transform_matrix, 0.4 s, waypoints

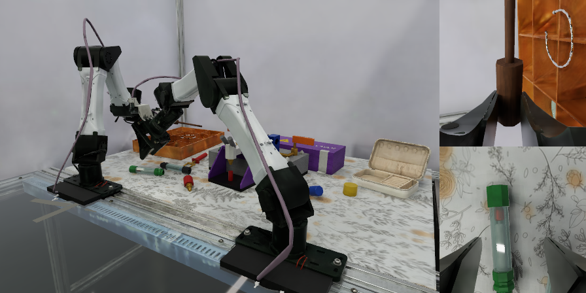R 189 268 73, -17 72 -67, 98 21 -2, 57. L 456 399 129, 81 -53 -24, -26 4 -96, 20. Camera -482 -471 350, 81 53 -26, 55 -84 -1
right matrix: -0.130 0.977 -0.170 0.189 0.658 0.213 0.722 0.268 0.741 -0.018 -0.671 0.073; gripper: 0.057
left matrix: -0.523 -0.260 0.811 0.456 -0.845 0.038 -0.533 0.399 0.108 -0.965 -0.240 0.129; gripper: 0.020

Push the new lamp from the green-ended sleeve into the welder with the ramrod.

right matrix: -0.170 0.964 -0.204 0.172 0.623 0.266 0.736 0.282 0.763 -0.002 -0.646 0.067
left gripper: 0.000
